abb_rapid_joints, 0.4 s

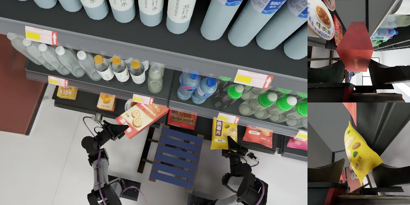R joints -23 120 20 83 -28 82, 379 -287 43, 96 12 -26, -26 -3 -97, 87. L joints 38 78 28 47 74 -87, 307 268 231, 80 -60 -2, 2 -1 100, 69. Camera 218 113 1262, 23 5 -97, 22 -97 0
T_ROB_R: MoveAbsJ [-22.6,119.6,19.7,82.6,-28.4,81.7], vmax, fine, tool0;
T_ROB_R: g_MoveTo 87.0;
T_ROB_L: MoveAbsJ [37.8,78.0,27.8,46.8,74.2,-86.9], vmax, fine, tool0;
T_ROB_L: g_MoveTo 69.4;

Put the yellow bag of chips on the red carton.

T_ROB_L: MoveAbsJ [27.1,74.9,26.5,44.0,74.3,-86.1], vmax, fine, tool0;
T_ROB_L: g_MoveTo 48.2;
